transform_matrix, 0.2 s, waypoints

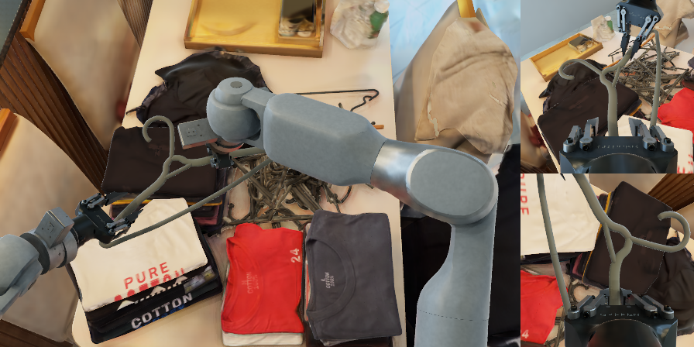R 628 -38 280, 28 16 -95, 96 2 29, 18. L 564 143 293, 51 -60 -61, -84 -51 -20, 48. Camera 98 -4 1227, 44 -12 -89, -26 -97 0
right matrix: -0.062 0.958 0.281 0.628 0.986 0.016 0.163 -0.038 0.152 0.287 -0.946 0.280; gripper: 0.018
left matrix: 0.191 -0.837 0.512 0.564 -0.613 -0.509 -0.604 0.143 0.767 -0.198 -0.611 0.293; gripper: 0.048

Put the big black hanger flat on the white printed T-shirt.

right matrix: -0.064 0.957 0.282 0.628 0.986 0.018 0.164 -0.038 0.152 0.289 -0.945 0.280; gripper: 0.000
left matrix: 0.193 -0.837 0.513 0.576 -0.615 -0.510 -0.601 0.130 0.764 -0.200 -0.613 0.276; gripper: 0.047
